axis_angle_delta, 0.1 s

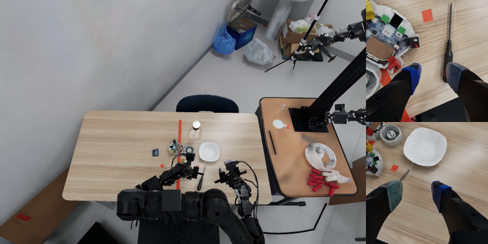R 228 -244 192, 72 25 -65, 33 -94 0, 33. L 233 -87 94, 22 -30 -93, -27 -93 24, 30. Camera -127 -34 1291, 49 1 -87, 2 -100 1

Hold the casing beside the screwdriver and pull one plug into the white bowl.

right position: 0.0 0.0 0.0; gripper: 3.2
left position: 1.4 3.9 0.6; rotation: 0.66 -0.71 0.24 6.1; gripper: 3.1
